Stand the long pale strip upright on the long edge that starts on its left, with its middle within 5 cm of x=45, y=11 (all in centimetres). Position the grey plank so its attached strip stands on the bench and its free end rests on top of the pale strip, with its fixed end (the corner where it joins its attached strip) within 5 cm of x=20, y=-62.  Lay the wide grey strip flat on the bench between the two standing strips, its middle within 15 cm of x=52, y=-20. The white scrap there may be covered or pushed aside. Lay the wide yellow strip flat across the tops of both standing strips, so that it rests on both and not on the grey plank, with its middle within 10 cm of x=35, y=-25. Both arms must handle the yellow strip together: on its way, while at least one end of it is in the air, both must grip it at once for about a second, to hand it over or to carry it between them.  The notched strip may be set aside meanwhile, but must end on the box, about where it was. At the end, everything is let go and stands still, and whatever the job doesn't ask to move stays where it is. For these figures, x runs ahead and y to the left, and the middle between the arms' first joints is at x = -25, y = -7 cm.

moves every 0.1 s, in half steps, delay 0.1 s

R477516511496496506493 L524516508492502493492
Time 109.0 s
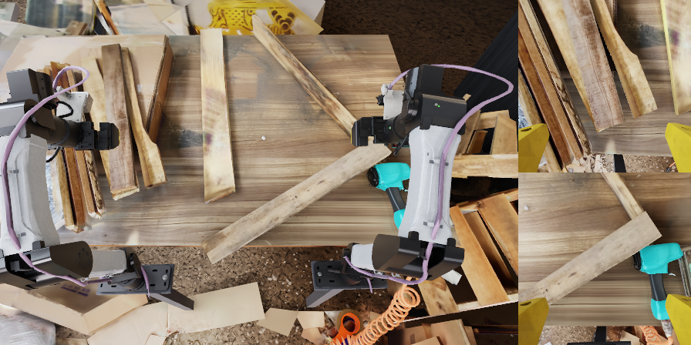C560 R569650365498589546600501501095 L392647360498587550600500504094

R454532525490494512493 L547534515484504486492
R437546535486490516500 L566548521477506480500
R429552541485492519493 L572556521475504476492
R427552542486492522493 L575556517473502473492
R424546541489494523500 L576554514473502473495
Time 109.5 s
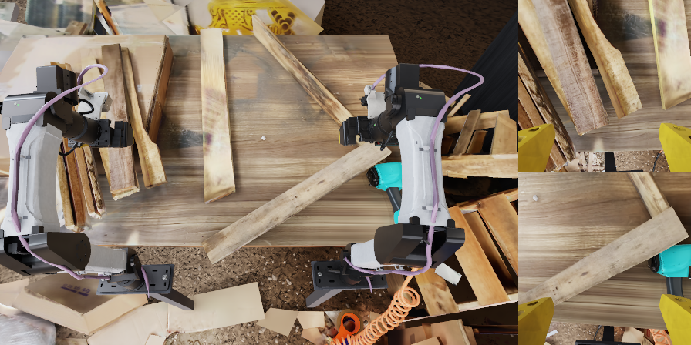C560 R559658370490592537599508507082 L403655365508592539600492499080

R424544541487492524493 L579552517473502473492
R423546542487492524494 L581554516473502471492
R422548540487492524500 L580554514473502471495
R419548539487492524493 L579552517473502471491
R418546538485492525493 L580550519473502471492
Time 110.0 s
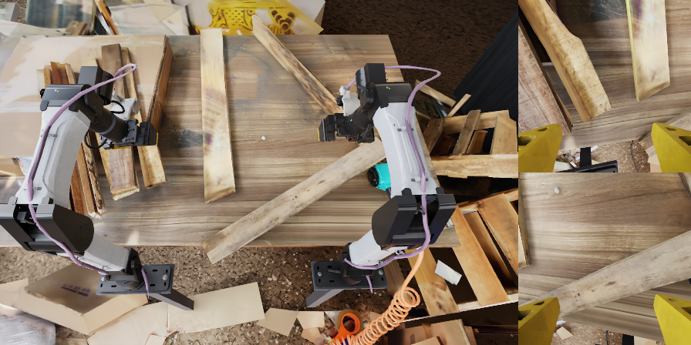C560 R548667377478593528598519511075 L415664369521595525598479498070

R419546539485490525500 L581548521473502473495
R419546539485490525493 L584546522475504472491
R417540540486490527493 L585542523477504471491
R415534541488490526500 L585538523476504469500
R414530542489490528493 L583536524476502469492
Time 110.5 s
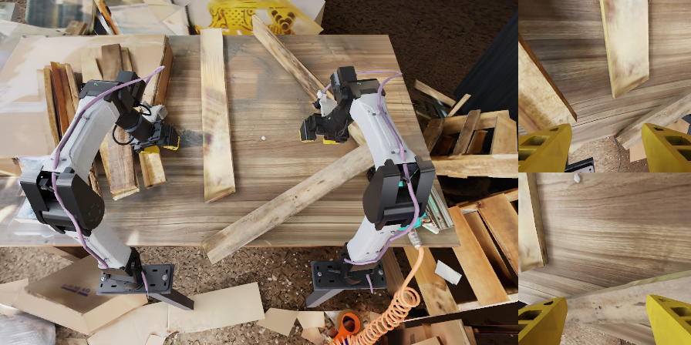C560 R534678383466593515594532513064 L429676373534594506594465500056

R414532542489490528493 L584534526476502469492
R415534539488490526500 L583532524476504469500
R415534539486490527493 L571538528477504471500
R414534537486488527493 L559546529477504471500
R418532533486490527500 L547546528478504473500
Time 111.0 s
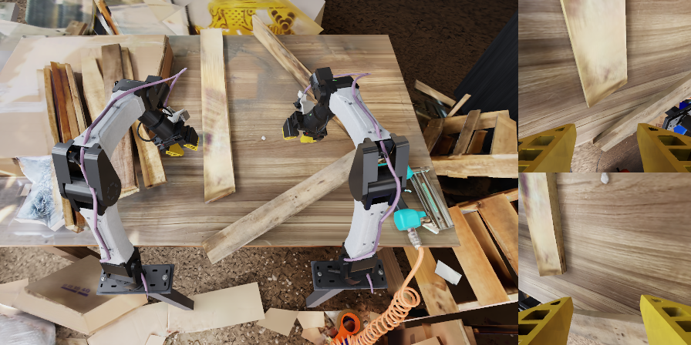C560 R520688392454589505588544515053 L442687379548587492588452503049

R437520522490492520500 L534530519485502478500
R445514515491492518493 L521524516489504481500
R451508513491494518493 L512518516491504482500
R452510512491494518500 L509520518492504484500
R456514506489494514500 L505524515489502486500
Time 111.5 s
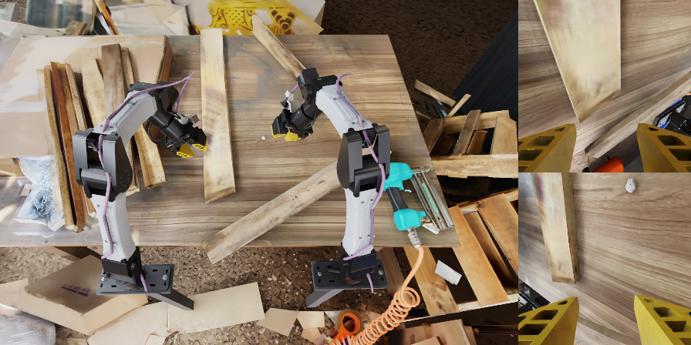C560 R511693397446584499583553516044 L447695383555582484583445506049

R462512505491494513500 L501518511489502487500
R464508504492494511500 L503510510492502488500
R470506501492496511500 L502506504492502488500
R470506499492496511500 L503506501490502489500
R471508496491496509500 L503508501490502489500
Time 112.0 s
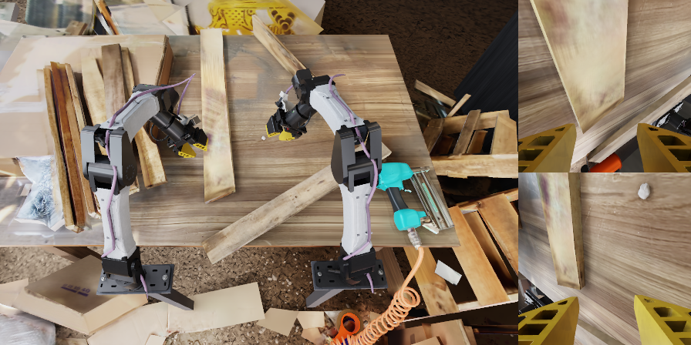C560 R507696400443582496581557516044 L446700387558579481581442506049

R470508499491494509500 L503510501488502490500
R474504497491496509500 L503506496489500492500
R479502493493496508500 L503498492490500494500
R485500487492496506500 L504494489490500494500
R485500487492496506500 L504492489492500493500
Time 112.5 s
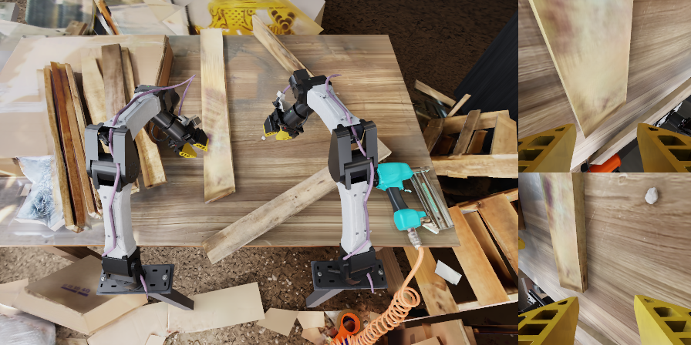C560 R504697401441581495579559516044 L446703388559578480580441507049

R487500486491496504500 L504492489492500493500
R486500489494496505500 L504494489490500494500
R488502490493498503500 L503494492493500495500
R493502490 L502496495494500496500
R497502495
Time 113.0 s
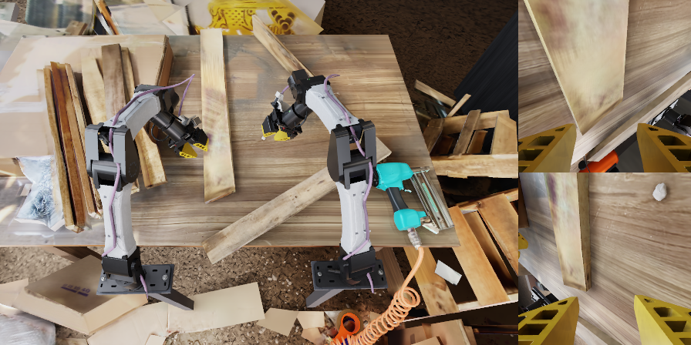C560 R503697400440579492578561516044 L447702387561576478579439508049

hold
hold
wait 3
L496530502
L494558501501498502500
L491584500501496502500
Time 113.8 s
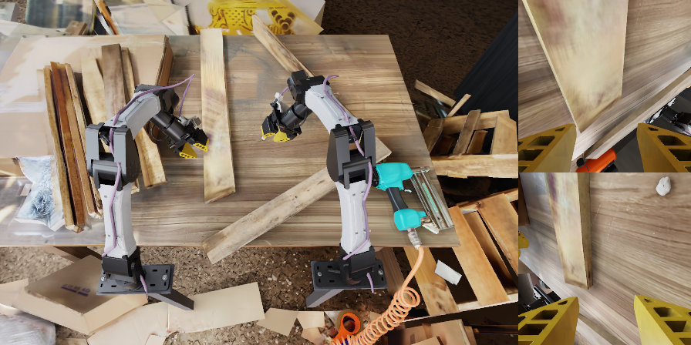C560 R503697400439579491578561515044 L447703387562575477578438509049

L490600498
L495588504
L498574510506498499500
L511550513507498501500
L519538511506498499500
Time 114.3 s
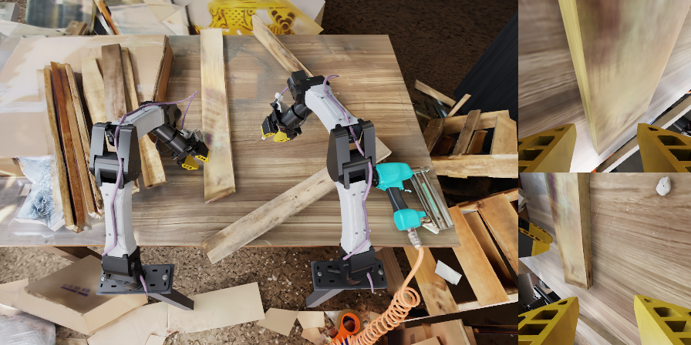C560 R503697400439579491578561515044 L446717385562575476578439511049

L537520508
L552512506
L568506503498494501500
L576504505498490501500
L577502512500486500500
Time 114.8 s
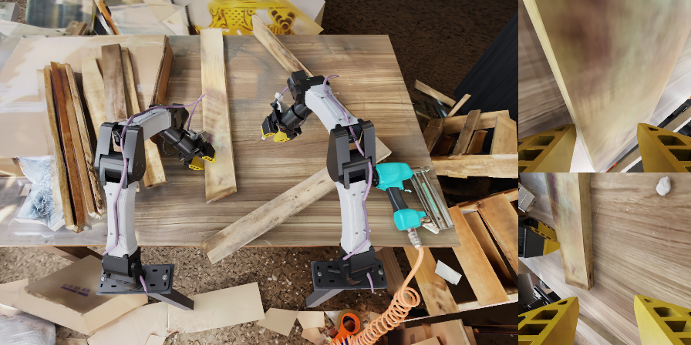C560 R503697400439579491578561515044 L453720387562576478579439511049

L579500513502484499500
L579500515504484498500
L579498515503486496500
L577498516503486496500
L577498516503486496500
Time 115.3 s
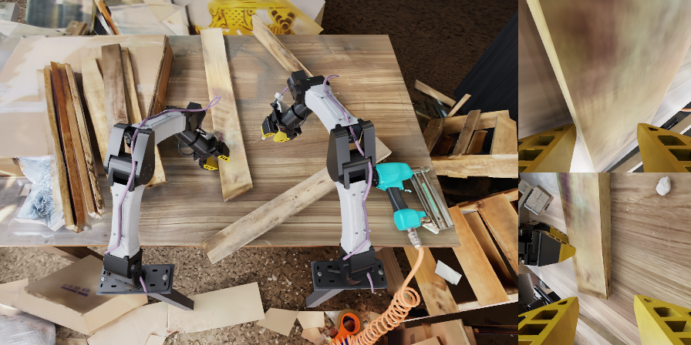C560 R503697400439579491578561515044 L464721388562576482578440517049

R481514494500498500500 L534490510504488498500
R460530486500496500500 L492482502505492497500
R462530485 L479484502505494497500
R457538481 L482460500503498496500
R462536485502496499500 L491440504504502498500
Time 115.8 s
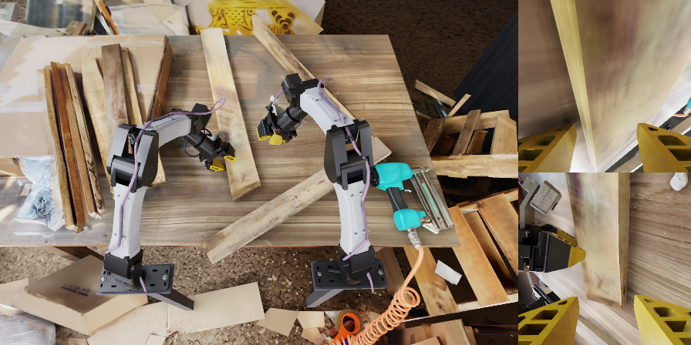C560 R497700397440579489577561516044 L467721388564575483577440523048

R463536489 L499426503504504498500
R472526493 L502434504505504497500
R483518497 L501442497
R496514500 L497446495501504497500
R499514498 L500444500
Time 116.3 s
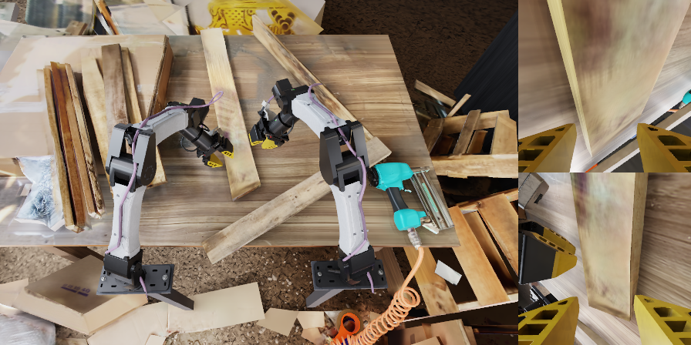C560 R493703396439579489577562518044 L466716388563575481577441523048

R500514496 L500444504505504497500
R500514496 L500454500
R500510496 L498458496
R499504498 L498462496501502497500
L499464498
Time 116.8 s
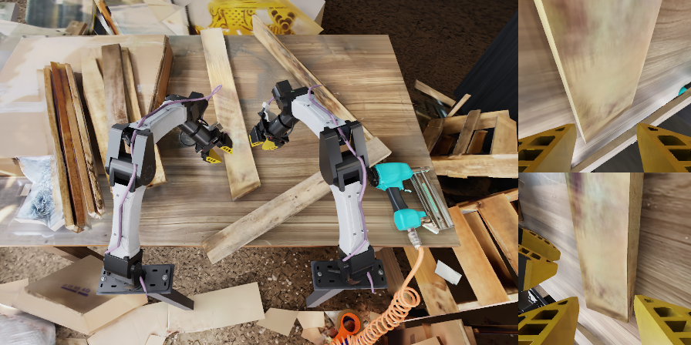C560 R493704396440579490577561517044 L466710389563574479577440522048

L501468502
L500478500
L500482500
L501484502
L501484502
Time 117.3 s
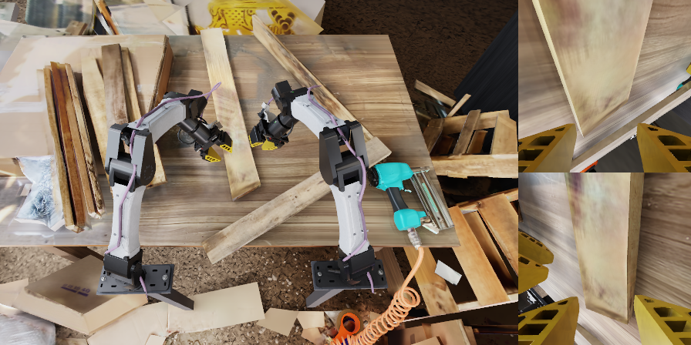C560 R493705396440579490577561517044 L466707388564574478577440522048

L502484504
L502484504
L502484504
L502486504
L502486504
L501490502
L501494502
hold
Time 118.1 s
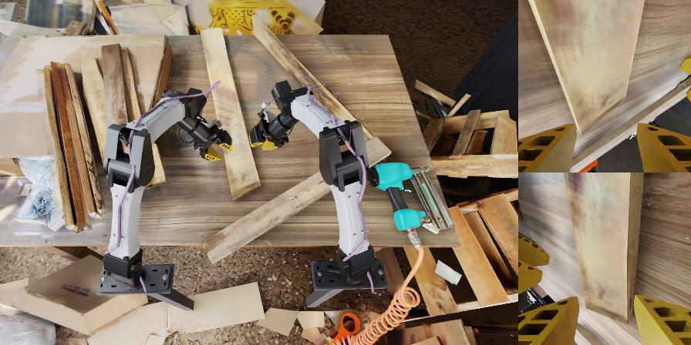C560 R493705396440579489577561517044 L466705389564574479577439521048

hold
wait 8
R495522498 L497526499
R487548495 L493550499
R488544497 L494550496
R482544504 L490558494
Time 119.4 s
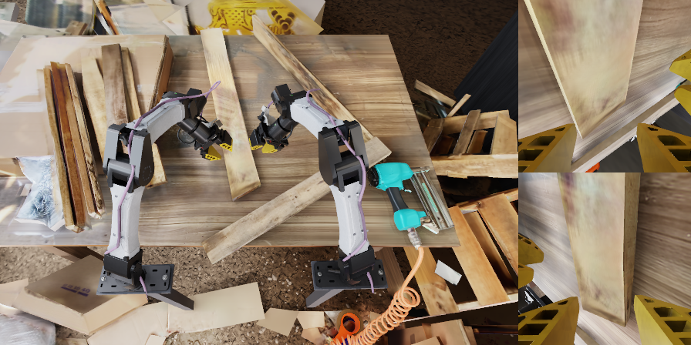C560 R493709394441580488578561517044 L466707389565574481576438520048

R483544511 L492560497
R485550510 L491564495496502502500
R488542508 L493556495
R491538509 L495556494495502503500
R492532511 L495562489491500504500
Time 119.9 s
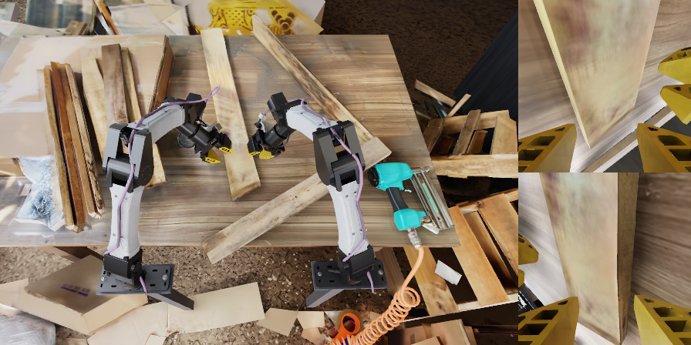C560 R490715394440579488577561518044 L466711390565574483576437517048

R493532508 L494564487488500503500
R494530505 L494562487488500503500
R495530504 L494560487488500503500
R496528506 L493558486490500503500
R496530506 L493558486490500503500
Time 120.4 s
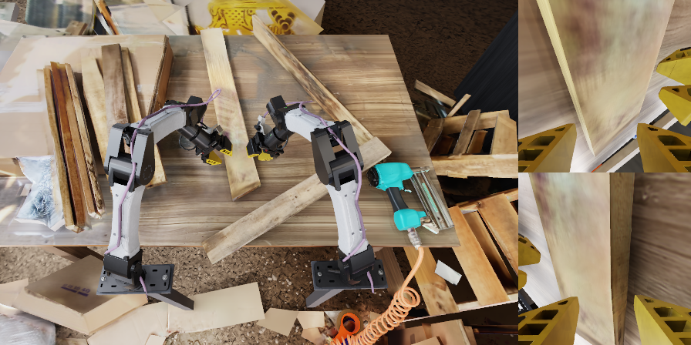C560 R490719394440579489577561518044 L466715390565574483576437517048

R497532504 L493560486488500503500
R497526504 L496552487488500503500
R497520504 L495548485488500503500
R496514506 L495542485490500503500
R498514505 L495540485488500503500
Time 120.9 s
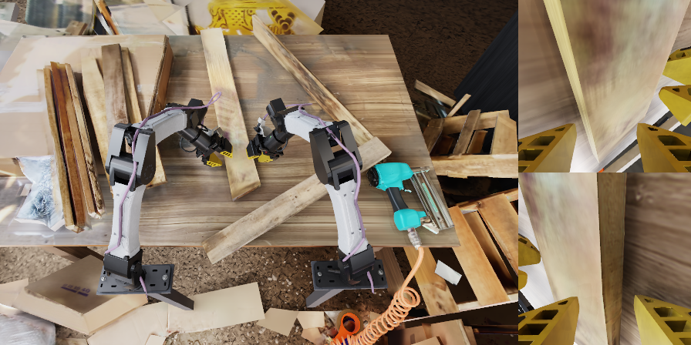C560 R490721394440579489577561518044 L466718390565574483576437517048

R497514504 L495540485488500503500
R499512503 L495538485488500503500
R499506503 L495534485491500504500
L495524489493500503500
L497510495
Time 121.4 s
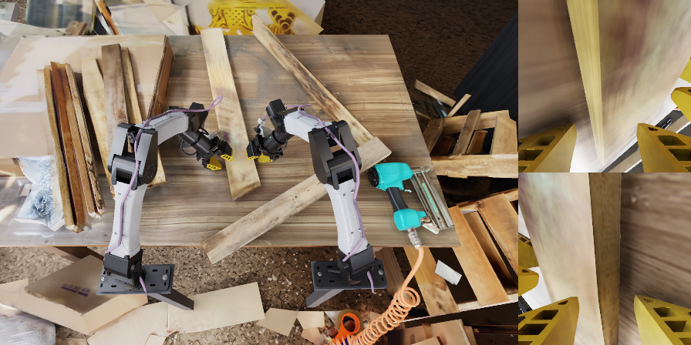C560 R489723395440579489577561517044 L465721389565574480576438519048

L497510495
L498510496
L498510496
L498508496
L496508497
L496508497
L496508497
L496508497
L496508497
L496508497
L496508497
R498508501 L496514497
R500514500 L496518497
R500514500 L498518496
R502514499 L496518497
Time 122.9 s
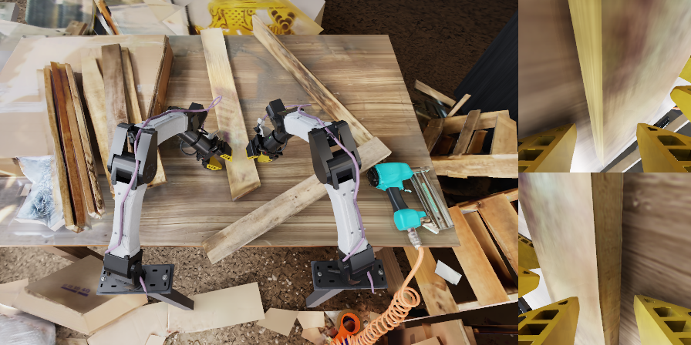C560 R489723395439579490577561518044 L465721389566573480576437520048

R503514496 L496518497
R505514496 L496518497
R505514496 L496518497
R505514496 L496518497
R505514496 L496518497
R505514496 L496518497
R505514496 L496518497
R505514496 L496518497
R505514496 L496518497
R505514496 L496518497
R505514496 L496518497
R495512494 L504514500
R487508491 L514512502
R480506490 L520510504
R479504488 L525508506
R480504485 L529506504
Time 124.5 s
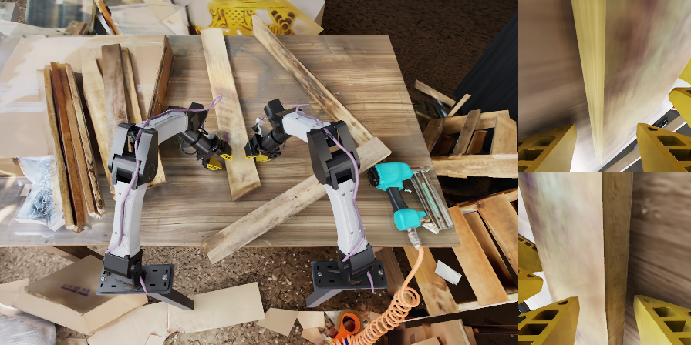C560 R486723396439579491577561519044 L465721389565573479576439522048

R483502484494502496500 L533504504
R483500484492502497500 L536502505
R482498482493502499500 L537500507
R482498482493500499500 L531500505
R484498481494500501500 L525500506
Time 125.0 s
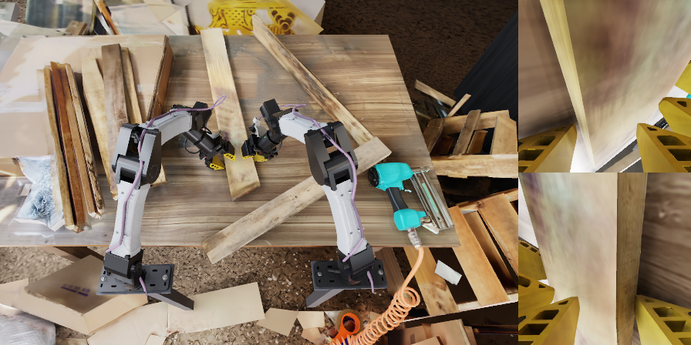C560 R485723396440579492578561518044 L468721389564574478577440522048

R487498482 L522500505505502497500
R487498482 L522500505505502497500
R487498482 L522500505505502497500
R487498482 L522500505505502497500
R487498482 L522500505505502497500
R487498482 L522500505505504497500
R487498482 L522500505505504497500
R487498482 L522500505505502497500
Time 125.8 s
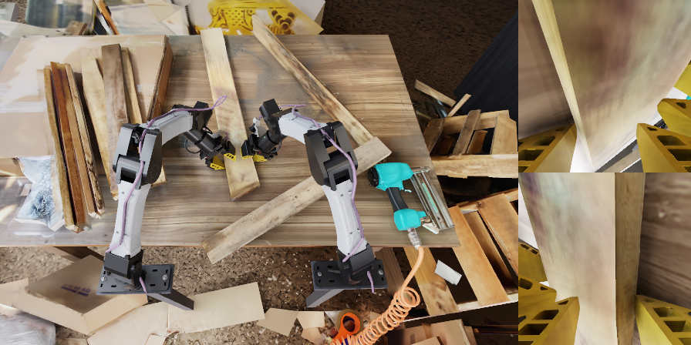C560 R485723396440580492578560517044 L468721389563574478577441523048

R487498482 L522500505507502497500
R487498482 L522500505507502497500
R487498482 L522500505507504497500
R487498482 L522500505507504497500
R483492488496496500500 L522492505507504497500
R479484494 L521484506507504497500
R479478494 L521478506507504497500
R479470494 L521470507507504497500
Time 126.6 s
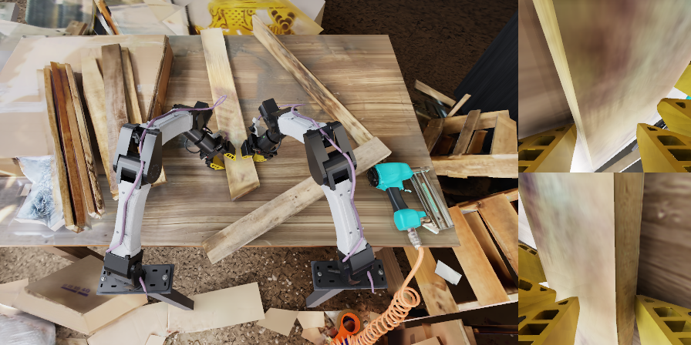C560 R485723396442581491579559516044 L468721389563574478577441523048

R479464494500496504500 L521466507509502496500
R481458494501496506500 L521460507508502494500
R481452494500496509500 L521454507508502494500
R481448494500496509500 L521450507508502494500
R481448494501496511500 L521450507508502494500
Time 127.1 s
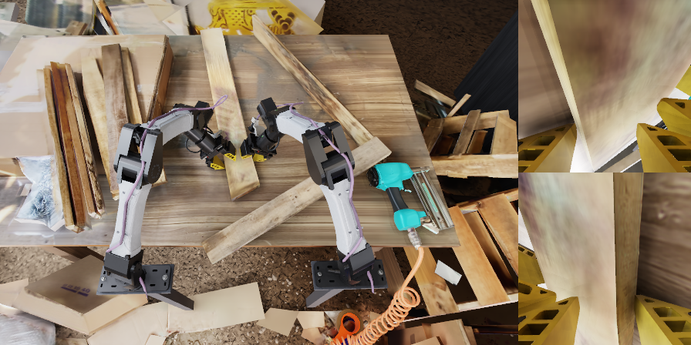C560 R484723396444582490580557516044 L468722389561576477579443523048

R481450494501498511500 L522450509509502491500
R481452494501498511500 L521450512508502489500
R482452495501498511500 L521452512510502488500
R481452494501498511500 L521452512510500488500
R482452495501498511500 L521452512510500488500
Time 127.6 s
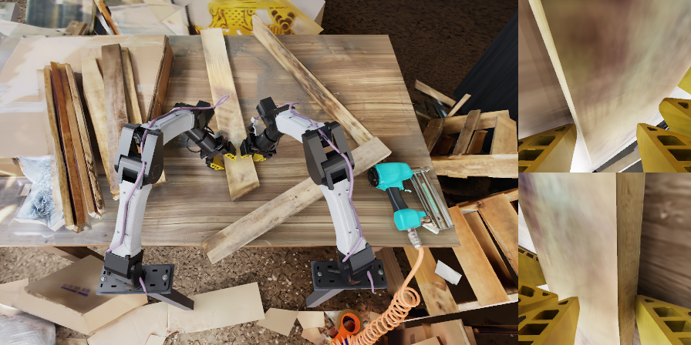C560 R484722396444582490581557516044 L468721389560576476580444523048

R482452495501498511500 L521454512510500488500
R484454494501498511500 L521454512510500488500
R484456494503496510500 L521456512510500488500
R485458496503496510500 L519458511510502488500
R485462496503496510500 L519460511508502489500
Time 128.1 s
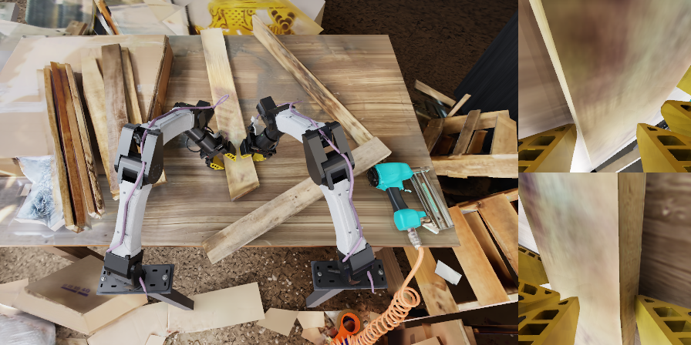C560 R484721395444582489581557515044 L468720389560576476580444523048

R486470498503496510500 L518468509508502489500
R486480498503496510500 L518478509508502489500
R486490498502496508500 L516488510509502491500
R486494498502496508500 L516492510507502492500
R486494498502498508500 L516494510506502490500
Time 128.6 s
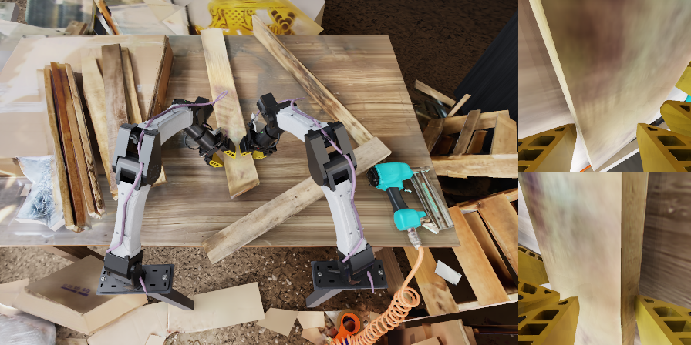C560 R484717395443582490580558516044 L468717389561576477579444523048

R486496498502498508500 L516494510506502490500
R486496498502498508500 L516494510507502492500
R486496498502498508500 L516494510507502492500
R486496498502498508500 L516494510507502492500
R486496498502498508500 L516494510507502492500
R486496498502498508500 L516494510507502492500
R486496498502498508500 L516494510507502492500
R486496498502498508500 L516494510507502492500
R486488498502498508500 L516488510507502492500
R486482498502498508500 L516480510507502492500
R491472500502498508500 L526470512507502492500
R498464501501498506500 L534462515507502492500
R505458502499496507500 L541456516507502492500
R510458502499496507500 L545456516507502492500
R510462497499496507500 L545460514505502493500
R510466493496494506500 L545466509503502492500
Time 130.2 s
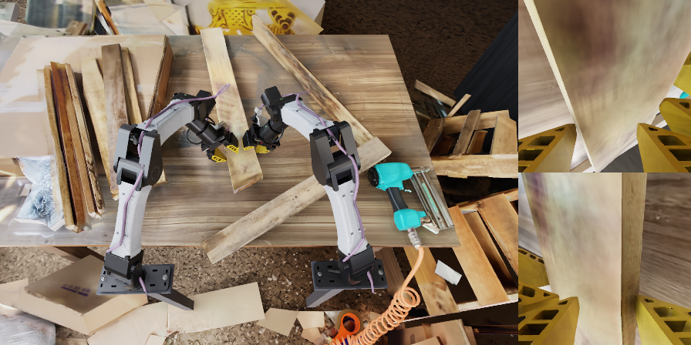C560 R487711398442581493580558516044 L471710391561576479579443522048

R509472491495494504500 L544472508501502493500
R508478489494494505500 L544478508501502493500
R509480487492494506500 L544482508499504494500
R511482486491494504500 L546486507497504495500
R506484475491494504500 L539496499496504495500
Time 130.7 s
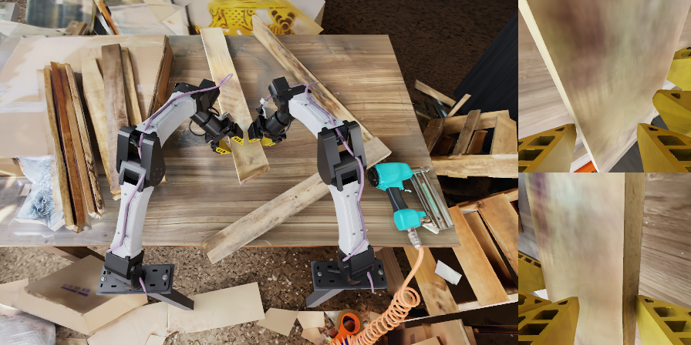C560 R492703400442581495579558517044 L476700393562576482578441521049

R498486463490492503500 L531506487495502498500
R496494446488492503500 L530520470493502499500
R498502432488494503500 L532522456495502498500
R500510422487494502500 L535518448
R499508425490494503500 L534510450
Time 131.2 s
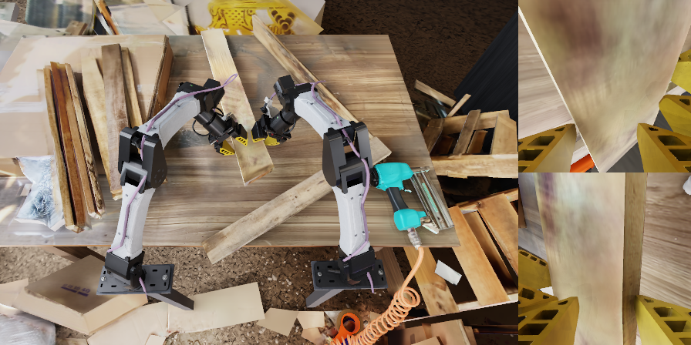C560 R495700396442581494579558517044 L479699388562576479578442522049

R494504436495496504500 L530508461505502496500
R494508441496496506500 L527508465505500496500
R494512441495496504500 L528510466505500496500
R494514441495496504500 L528512466506500495500
R494514441495496504500 L528512466506500495500
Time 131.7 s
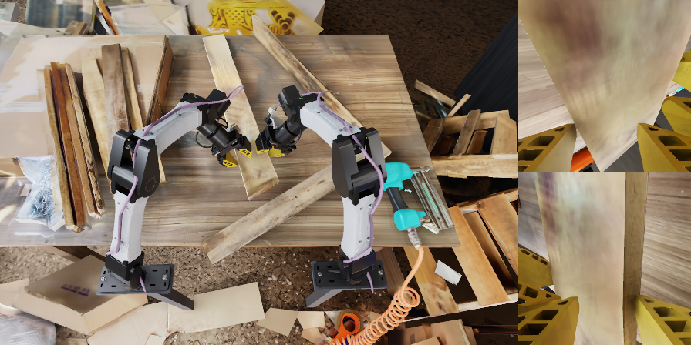C560 R498699385442581492579559517044 L483699377561575477579443523049

R494512443495496504500 L531512467506500495500
R495512444495498504500 L532510469508500494500
R496512446495498504500 L531510472509498496500
R492512460498498505500 L526510485509498496500
R487520477498498505500 L521520503511498495500
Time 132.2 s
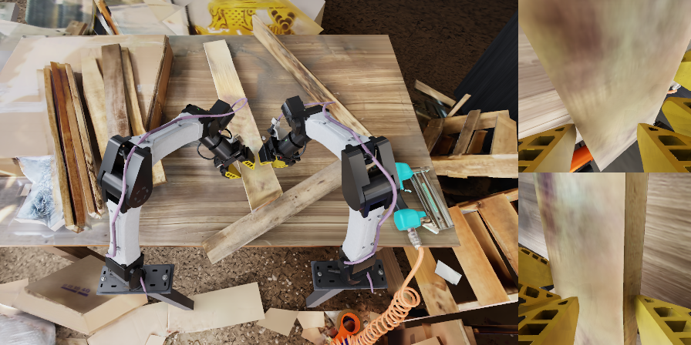C560 R501700374442581491579559517044 L485699366561575475579443523049

R483532493 L518530518511498495500
R483540497 L515538522513500494500
R483540497 L515538522513500494500
R484540499 L513538523511500495500
R484538499 L513538523511500495500
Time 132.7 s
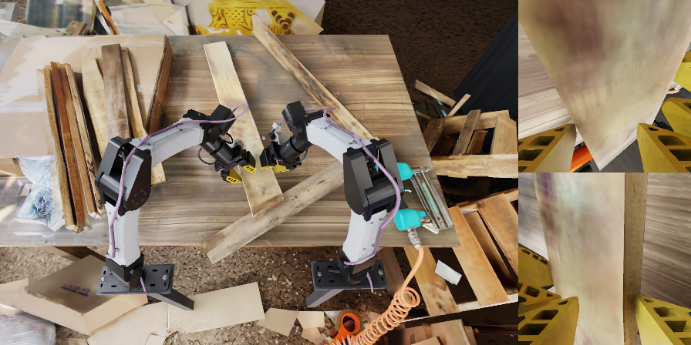C560 R501702372442581492579559517044 L486701365561575476579443524049

R486540498497498504500 L513538523511500495500
R487544500495498504500 L512542521511500495500
R487542500495498504500 L512538521511500495500
R487538500495498504500 L511534523509500496500
R487534500495498504500 L510528522509500496500
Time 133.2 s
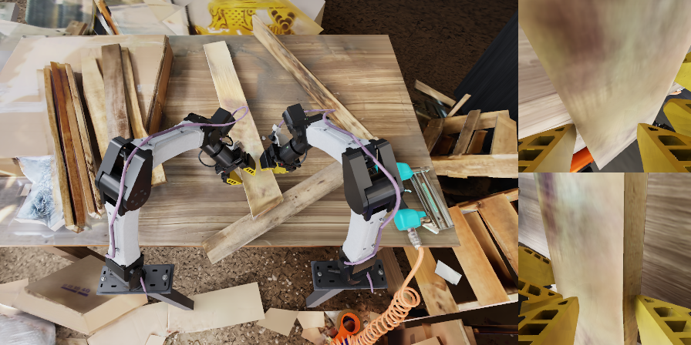C560 R501704372442581492579559517044 L486704365562575476578442523049

R487532500495498503500 L510528522509500496500
R487532500495498503500 L510528522509500496500
R487532500495498503500 L511528523509500496500
R487532500495498503500 L512528521509500496500
R487532500495498503500 L512526521509500496500
R487532500495498503500 L510526522509500496500
R487532500495498503500 L511526523509500496500
R487532500495498503500 L510526522509500496500
R487532500495498503500 L512526521509500496500
R487532500495498503500 L512526521509500496500
R487532500495498503500 L512526521509500496500
R502524504495498503500 L493522512509500496500
R520514508495498503500 L472516502509500496500
R533510517495498503500 L454508493507500497500
R546508531 L438500486
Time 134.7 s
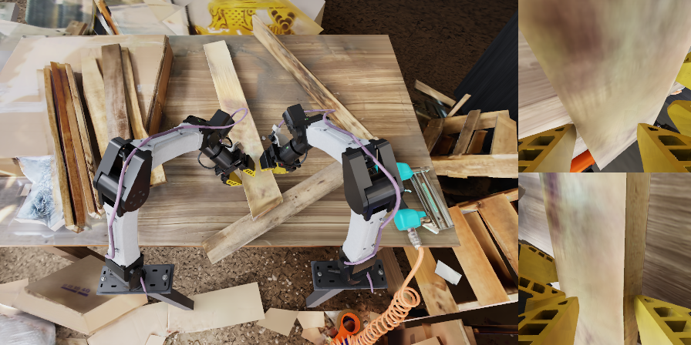C560 R501703372440579491577561519044 L485704364564574478577440521049

R552520544496506500500 L431480487
R566550544494512492500 L420482486495494518500
R569574533488516484500 L421506487490492525500
R560580527489520486500 L423502488485492529500
R551578527492526493500 L425490492484492530500
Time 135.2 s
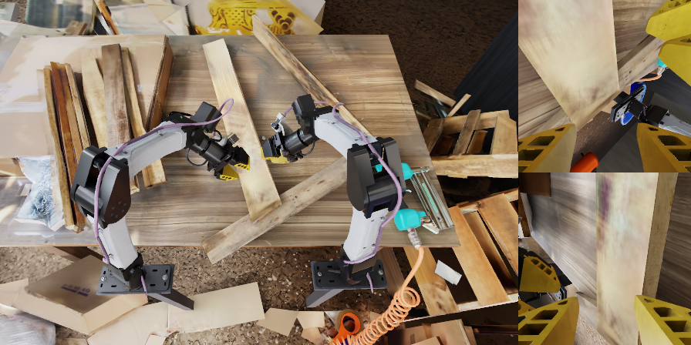C560 R501695378427568493566572522044 L482689362572567481569429513049

R550578525493530495500 L425484496484492530500
R551572531494536501507 L408484503493486537500
R547554542501542506507 L393494505500482547500
R546544549504546513507 L375514516508476554504
R543544552505548515500 L362530532514472560500
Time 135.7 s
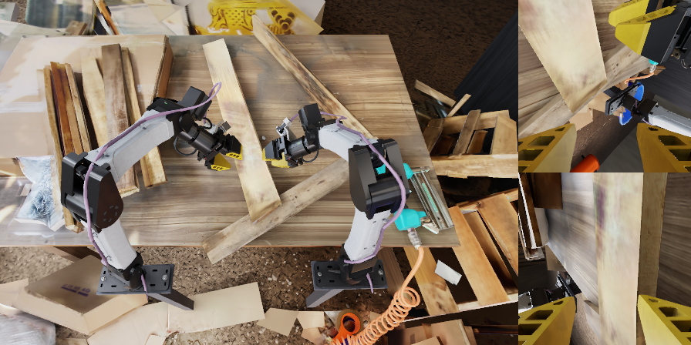C560 R501699378419558500558580514051 L477676363572568487570429511049

R541544551503542507500 L380550527507476556500
R541544556503544507500 L375556532508474558506
R540542559505546511500 L372554533511474559506
R543544552502544504500 L382552528507476555500
R544542559503546507507 L373548531509474556505
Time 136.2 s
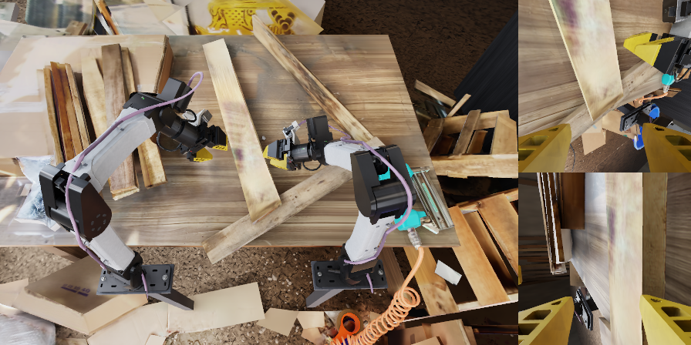C560 R501699381410542512544590509053 L465672368562578505578437508057

R543536566506552513507 L366548532511472559505
R544542559502548508500 L379554525506476553500
R544544554497542499500 L372550529509472556505
R544544554497536493500 L365550532510472557505
R545556547494534487500 L377556526506474553500
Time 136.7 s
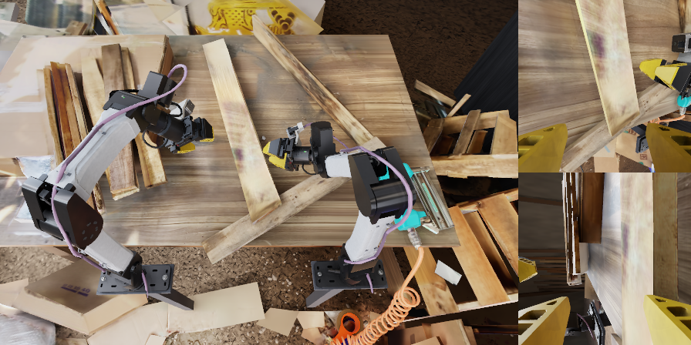C560 R500696383407529523532594510059 L454668374551583523584446506064

R548566543490534485500 L371554532508472554506
R549570541488534484500 L365552532509470556506
R544568536488532484500 L378554528505472551500
R532552529492526484500 L369548532507470552505
R519530526498520487500 L363546533511468555505
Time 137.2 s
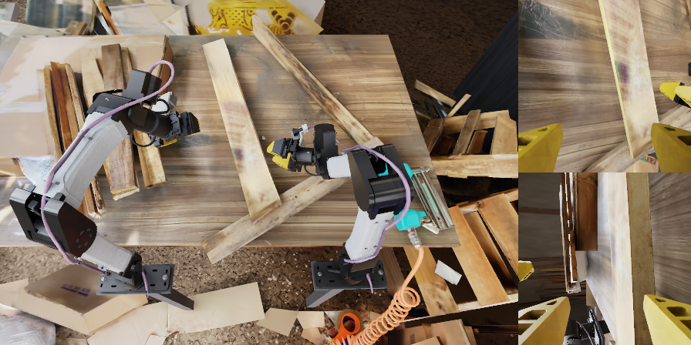C560 R504701386409531528533594504059 L442666379538584539590456506072

R513516523504516489500 L375550527507470550500
R511512519503512492500 L367544529509468551505
R508510512501508493500 L363540533512466552505
R505506506500504496500 L374546528506468548500
R504502503 L367542529508466549506
